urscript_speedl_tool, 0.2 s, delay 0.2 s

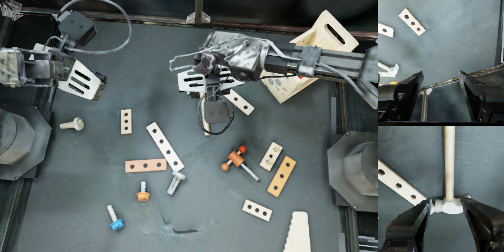R 48 643 280, 2 100 -1, -100 2 -10, 39. L -225 545 281, 18 89 41, -86 -5 51, 60. Camera 711, 0 96 29, 100 0 0

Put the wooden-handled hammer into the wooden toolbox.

speedl(in_tool([-0.002, -0.004, 0.005, 0.00, 0.00, 0.00]), a=5) # right
rq_move(89) # right
speedl(in_tool([0.000, 0.000, 0.000, 0.00, 0.00, 0.00]), a=5) # left
rq_move(0) # left
